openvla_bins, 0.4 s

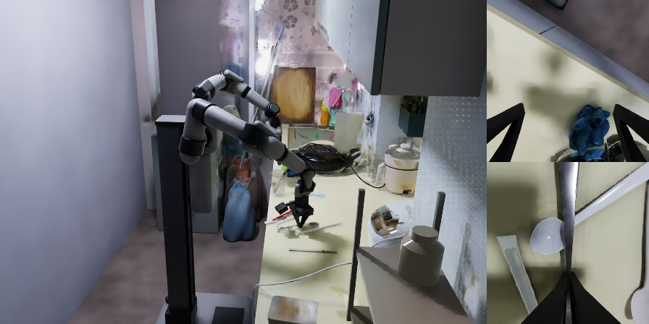R 235 259 1822, 0 94 35, -32 -33 89, 3. L 162 -10 2244, 0 94 35, -41 -32 85, 89. Base. Camera 882, 0 -94 -34

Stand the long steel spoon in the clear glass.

126 75 109 130 127 130 0 128 128 128 128 128 128 255 128 128 128
